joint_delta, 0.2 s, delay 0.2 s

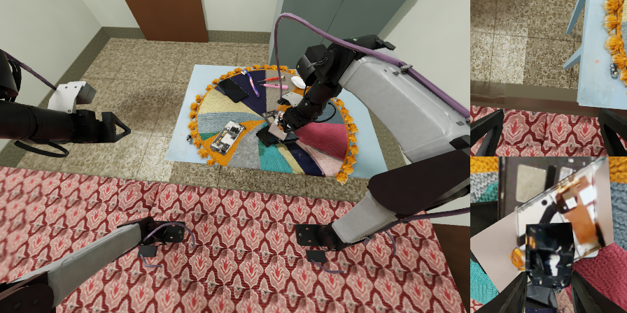R joints 16 115 112 -85 -6 -15, 364 -183 47, -1 11 -99, 52 -85 -10, 41. L joints 14 75 90 -80 7 10, 273 356 162, 44 -1 -90, 3 -100 2, 90. Camera 88 7 459, 36 3 -93, 2 -100 -2

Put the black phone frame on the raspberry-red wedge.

R500473503500500500496
